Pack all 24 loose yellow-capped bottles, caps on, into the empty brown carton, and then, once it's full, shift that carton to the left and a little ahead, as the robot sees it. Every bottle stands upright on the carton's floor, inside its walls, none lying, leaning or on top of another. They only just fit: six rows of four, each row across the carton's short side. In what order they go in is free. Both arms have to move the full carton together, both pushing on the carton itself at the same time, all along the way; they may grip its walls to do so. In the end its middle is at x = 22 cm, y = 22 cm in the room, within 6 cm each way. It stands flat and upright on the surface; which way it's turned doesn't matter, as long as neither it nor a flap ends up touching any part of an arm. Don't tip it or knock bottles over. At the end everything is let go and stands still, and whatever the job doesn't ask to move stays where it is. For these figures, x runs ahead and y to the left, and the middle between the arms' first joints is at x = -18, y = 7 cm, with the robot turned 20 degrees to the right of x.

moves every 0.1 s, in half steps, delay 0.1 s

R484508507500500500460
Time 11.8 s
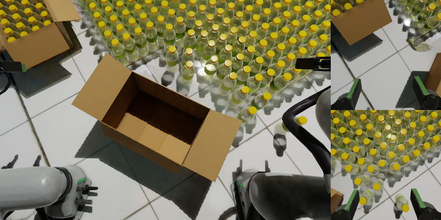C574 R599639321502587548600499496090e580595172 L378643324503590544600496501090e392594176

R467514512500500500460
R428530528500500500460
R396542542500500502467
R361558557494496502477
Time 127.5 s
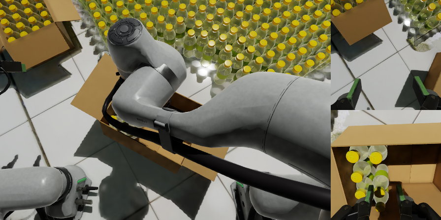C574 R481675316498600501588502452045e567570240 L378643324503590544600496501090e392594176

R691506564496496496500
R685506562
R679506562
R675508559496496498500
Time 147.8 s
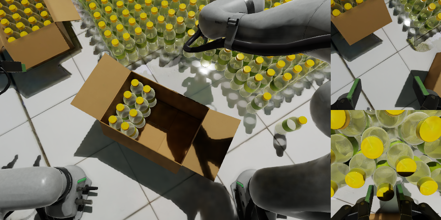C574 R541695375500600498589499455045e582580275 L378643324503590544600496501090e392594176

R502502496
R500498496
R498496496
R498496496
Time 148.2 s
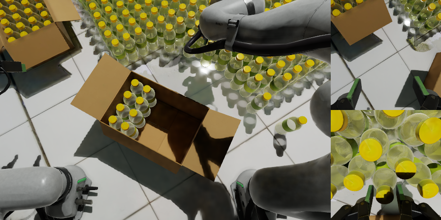C574 R541696375500600499589500454045e582580275 L378643324503590544600496501090e392594176

R498496496
R498496496
R498496496
R500496496
R500496496
hold
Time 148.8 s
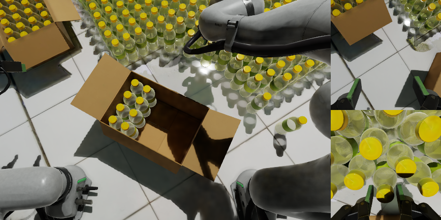C574 R541696375500600499588500453045e581580274 L378643324503590544600496501090e392594176

hold
hold
hold
hold
R500500500500502500460
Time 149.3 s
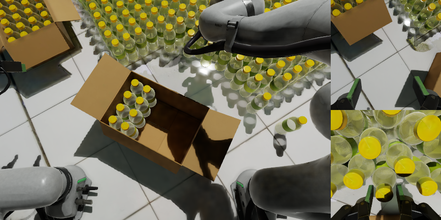C574 R541695374500600500588499453045e581580274 L378643324503590544600496501090e392594176

R498500500500500500460
R498498500500500500460
R498498500500500500467
R500482500500500500470
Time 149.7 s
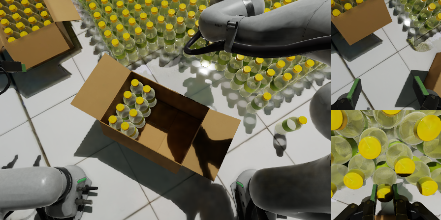C574 R541695374501600500588499453030e581580273 L378643324503590544600496501090e392594176

R500464500500500500470
R498426500500500500470
R498390498
R493346490
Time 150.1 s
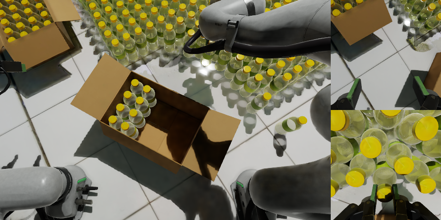C574 R541692375500600500588500452030e581579272 L378643324503590544600496501090e392594176

R485314481
R468302462
R455304446498494502490
R436324420496494502490
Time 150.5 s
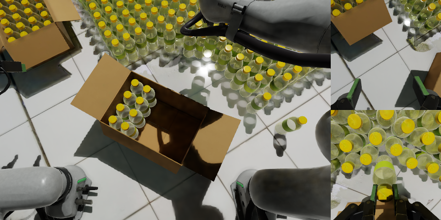C574 R538665371501600502587500450030e578574260 L378643324503590544600496501090e392594176

R425342402496494502490
R410374383496494502490
R403396371
R395426358
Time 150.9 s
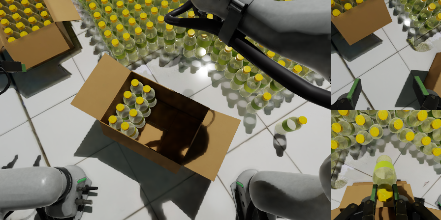C574 R525645356500600501588501452030e574570246 L378643324503590544600496501090e392594176

R394450350
R394472346
R396484344
R398492346
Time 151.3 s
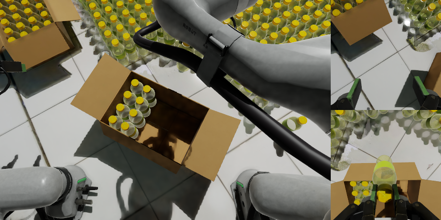C574 R509639337499600501588501453030e571569234 L378643324503590544600496501090e392594176

R398492346
R398492348
R396490350
R401490361
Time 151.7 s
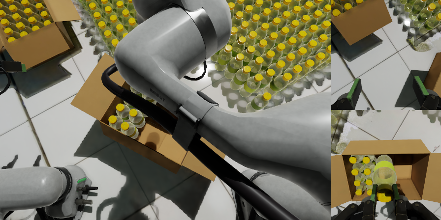C574 R492639314499600501588501453030e570570222 L378643324503590544600496501090e392594176

R407490369
R418492387
R427494402
R438496421
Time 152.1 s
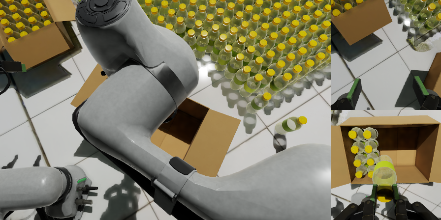C574 R476640292500600502588501453030e569571216 L378643324503590544600496501090e392594176

R445498435
R456498456
R465500472
R473496487
